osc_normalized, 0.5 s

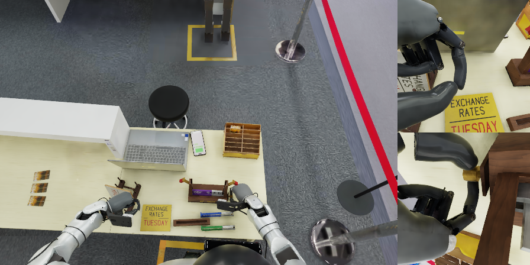R 427 -107 35, 7 28 -96, 100 1 7, 15, tips 65 99 109, 64 117 141, 46 91 76, 21 106 83, 1 113 79. L 293 324 207, -20 -59 -78, -91 41 -7, 0, tips 58 -117 75, 55 -127 120, 32 -104 59, 13 -114 66, -8 -116 61. Camera 71 36 1385, 47 3 -88, 6 -100 0

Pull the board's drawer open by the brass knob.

[-0.002, -0.230, -0.001, 0.000, 0.000, 0.000, 0.90, 0.000, 0.000, 0.000, 0.000, 0.000, 0.000, 0.000, 0.000, 0.000, 0.000, 0.000, 0.000, 0.000, 0.000, 0.000, 0.000, 0.000, 0.000, 0.000, 0.000, 0.000, 1.00, 0.000, 0.000, 0.000, 0.000, 0.000, 0.000, 0.000, 0.000, 0.000, 0.000, 0.000, 0.000, 0.000, 0.000, 0.000]
